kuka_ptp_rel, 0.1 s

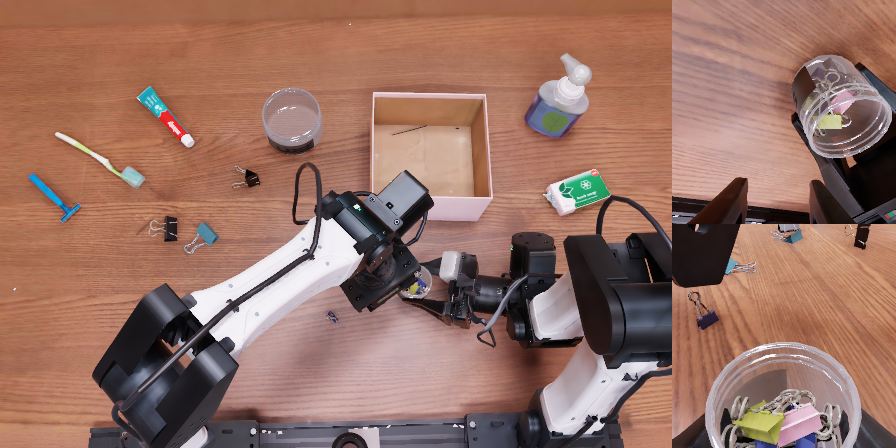R joints 1 110 13 46 -67 -47, 229 -93 32, 24 92 -30, 97 -25 -1, 50. L joints -47 104 75 -54 17 -79, 203 -46 98, -14 -30 -95, 52 -84 19, 30. Camera 25 32 908, 33 0 -94, -3 -100 -1

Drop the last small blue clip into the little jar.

R: GRIP(44.5)
L: PTP_REL {A1 -0.14, A2 -1.55, A3 -0.89, A4 -2.31, A5 -2.54, A6 11.23}
L: GRIP(29.1)
